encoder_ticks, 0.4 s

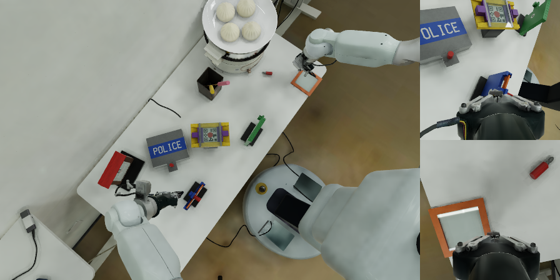R joints -10 23 -50 73 -4 -23 -60, 408 -534 11, -2 -12 -99, 96 -27 1, 0. L joints -45 -55 123 -62 -80 21 69, 499 256 179, -25 -44 -87, -81 -40 43, 0. Camera 434 161 1176, 10 -13 -99, -80 -60 0
1931,2310,1478,2884,2008,1786,1365,0,1531,1422,3444,1341,1138,2289,2833,0

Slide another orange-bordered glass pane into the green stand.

1912,2278,1476,2943,2019,1761,1380,0,1531,1422,3444,1341,1138,2289,2833,0
